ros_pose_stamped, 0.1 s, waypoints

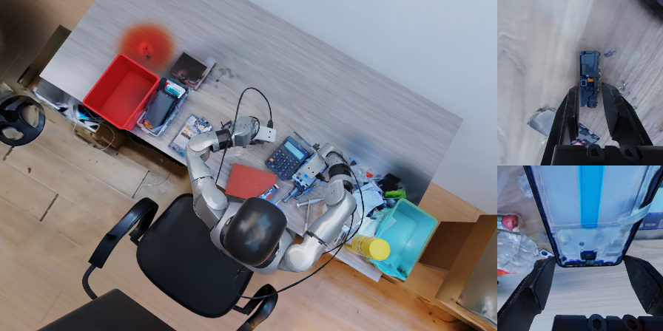R 358 -88 57, 18 -6 -98, 26 97 -1, 73. L 289 165 13, 5 -16 -99, -93 -38 2, 22. Camera 40 35 1218, 13 8 -99, 52 -86 0
right_pose: {position: {x: 0.3577, y: -0.0878, z: 0.0566}, orientation: {x: 0.129, y: 0.987, z: -0.016, w: 0.094}}
right_gripper: {position: 0.0732}
left_pose: {position: {x: 0.2894, y: 0.1654, z: 0.0127}, orientation: {x: 0.828, y: -0.555, z: 0.064, w: 0.054}}
left_gripper: {position: 0.0218}

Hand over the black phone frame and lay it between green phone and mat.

right_pose: {position: {x: 0.3575, y: -0.0880, z: 0.0560}, orientation: {x: 0.130, y: 0.987, z: -0.016, w: 0.096}}
right_gripper: {position: 0.0577}
left_pose: {position: {x: 0.2914, y: 0.1663, z: 0.0131}, orientation: {x: 0.827, y: -0.556, z: 0.066, w: 0.047}}
left_gripper: {position: 0.0118}
